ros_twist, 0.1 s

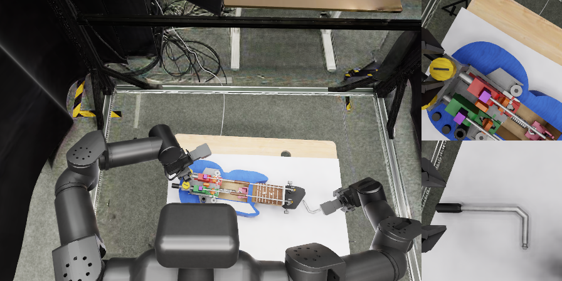R 290 -593 66, 6 -13 -99, 91 42 0, 54. L 370 78 159, 4 -8 -100, -87 -49 1, 39. Camera 59 -16 1364, 36 -1 -93, 3 -100 2

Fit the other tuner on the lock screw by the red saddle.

right_twist: {linear: {x: 0.000, y: 0.000, z: 0.000}, angular: {x: 0.00, y: 0.00, z: 0.00}}
right_gripper: {position: 0.054}
left_twist: {linear: {x: -0.001, y: 0.027, z: -0.008}, angular: {x: 0.25, y: 0.13, z: 1.25}}
left_gripper: {position: 0.039}
